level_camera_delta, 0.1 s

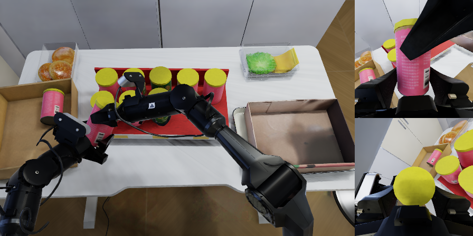R -184 597 336, -92 40 4, 34 73 58, 70. L -207 635 308, 35 57 74, 86 11 -49, 68. Camera 846, 0 88 48, 100 0 0

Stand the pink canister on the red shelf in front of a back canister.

R497502498500499500490 L500500500500500500495
